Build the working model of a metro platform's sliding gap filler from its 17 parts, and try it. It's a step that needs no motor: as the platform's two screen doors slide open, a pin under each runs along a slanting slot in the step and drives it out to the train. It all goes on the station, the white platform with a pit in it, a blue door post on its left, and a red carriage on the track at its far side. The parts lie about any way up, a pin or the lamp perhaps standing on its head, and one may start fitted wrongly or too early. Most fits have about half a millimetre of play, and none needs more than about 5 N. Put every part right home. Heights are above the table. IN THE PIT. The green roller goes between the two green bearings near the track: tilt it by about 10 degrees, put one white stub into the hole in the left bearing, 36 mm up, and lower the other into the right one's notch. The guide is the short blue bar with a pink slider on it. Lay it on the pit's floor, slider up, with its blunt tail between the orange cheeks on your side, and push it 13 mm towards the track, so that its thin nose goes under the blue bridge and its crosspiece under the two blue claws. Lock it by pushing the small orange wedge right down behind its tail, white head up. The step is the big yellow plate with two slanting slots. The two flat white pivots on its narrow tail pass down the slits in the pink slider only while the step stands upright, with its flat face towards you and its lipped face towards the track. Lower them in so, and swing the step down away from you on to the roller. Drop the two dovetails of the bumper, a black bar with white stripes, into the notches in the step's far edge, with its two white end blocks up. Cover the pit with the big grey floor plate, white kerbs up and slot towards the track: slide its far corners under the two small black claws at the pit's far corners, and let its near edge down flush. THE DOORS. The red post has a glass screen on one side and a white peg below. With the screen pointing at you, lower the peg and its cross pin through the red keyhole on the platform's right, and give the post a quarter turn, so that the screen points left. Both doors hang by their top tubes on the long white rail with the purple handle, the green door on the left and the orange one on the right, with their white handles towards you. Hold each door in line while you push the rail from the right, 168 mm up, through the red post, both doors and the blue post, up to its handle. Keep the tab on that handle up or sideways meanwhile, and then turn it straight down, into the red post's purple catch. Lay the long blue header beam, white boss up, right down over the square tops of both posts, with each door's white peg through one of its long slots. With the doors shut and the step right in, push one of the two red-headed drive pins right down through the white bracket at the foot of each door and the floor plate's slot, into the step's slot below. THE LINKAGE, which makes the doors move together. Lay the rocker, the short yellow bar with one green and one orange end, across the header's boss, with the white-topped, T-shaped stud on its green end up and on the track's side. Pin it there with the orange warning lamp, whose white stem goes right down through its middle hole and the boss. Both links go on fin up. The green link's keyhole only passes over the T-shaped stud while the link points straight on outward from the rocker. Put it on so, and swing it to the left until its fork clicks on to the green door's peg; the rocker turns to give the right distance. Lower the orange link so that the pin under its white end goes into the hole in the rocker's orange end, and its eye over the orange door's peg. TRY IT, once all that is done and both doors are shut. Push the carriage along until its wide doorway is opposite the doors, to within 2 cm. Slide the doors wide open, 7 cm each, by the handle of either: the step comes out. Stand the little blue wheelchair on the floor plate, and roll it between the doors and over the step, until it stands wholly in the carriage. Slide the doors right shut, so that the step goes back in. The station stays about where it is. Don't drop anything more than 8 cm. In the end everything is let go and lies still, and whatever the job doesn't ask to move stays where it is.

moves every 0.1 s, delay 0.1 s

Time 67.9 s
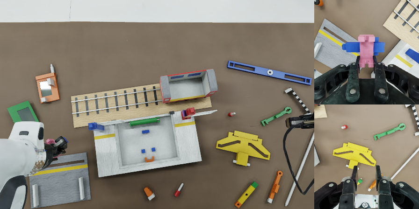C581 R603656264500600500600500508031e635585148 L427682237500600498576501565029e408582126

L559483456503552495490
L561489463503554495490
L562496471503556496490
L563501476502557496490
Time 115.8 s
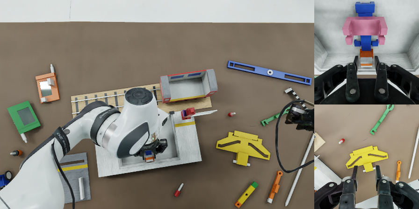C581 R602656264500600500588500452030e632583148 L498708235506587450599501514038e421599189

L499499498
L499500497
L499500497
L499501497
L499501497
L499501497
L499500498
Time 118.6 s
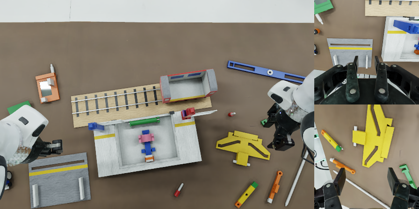C581 R597684253496590457502543590070e644596174 L425664242504599487598499517038e415581132

R487525491490451539500 L445479506511504503500
R487524492490452540500 L458484506509504503500
R488523492491453541500 L474491506506504503500
R488522492491454542500 L484496506504504504500
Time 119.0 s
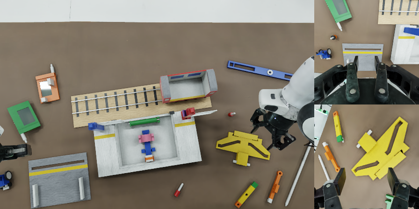C581 R594694249492583444439540568070e655612185 L409657242504600497598497517038e415582125

R489521493492457542500 L490498506502503504500
R489519494493461541500 L491499506502503503500
R490520490494469534500 L492498506502503503500
R491521486495477528500 L492498506502503503500
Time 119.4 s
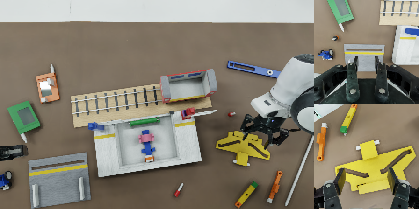C581 R592701247489575434407516533070e660626193 L408657242503600498599497517038e415582124

R493519483496486519500 L493499505502503503500
R494516482498492512500 L496499504501502502500
R497508486499495507500 L498499502
R499502490500497505500
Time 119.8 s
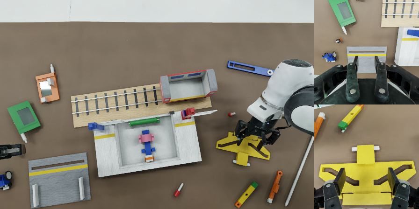C581 R590707243487571430403505523070e663634195 L407657243501600499599499515038e415582124

R501498494501498505500
R502496497501499505500
R502496497501499505500
R502496497501499505500
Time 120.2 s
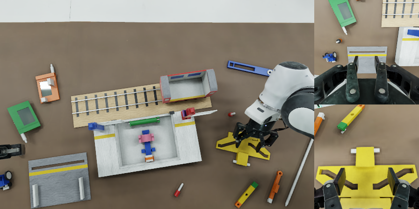C581 R589708242488570430402505521070e663635195 L406657243500600499599500514038e415582124

R502496497501500504500
R501497497501500503500
R499498498
R497500499
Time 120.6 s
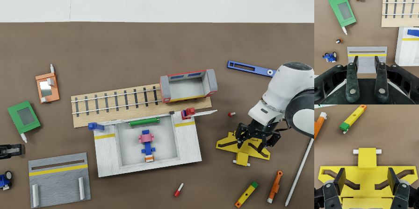C581 R590707241487571431402502521070e665635194 L407657243500600499599500514038e415582124

R497502500
R497502501
R498502501
hold
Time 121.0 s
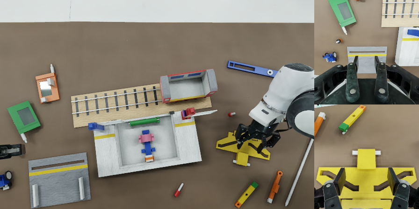C581 R590707241485571431402500521070e666636193 L407657243500600499599500514038e415582124

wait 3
L500499500e499500500
L501495499501500501500e497500497
L501489497e493501492
L502483494502501502500e487502487
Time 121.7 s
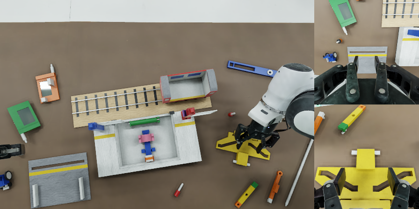C581 R589707241486571431402500520070e666636194 L406656243500600500599500514038e415582124

R502499501 L504476489503501503500e479503480
R502499501 L505471483504500503500e472505474
R502499501 L505467480505500502500e465506470
R502499501 L504466478505500501500e457508469
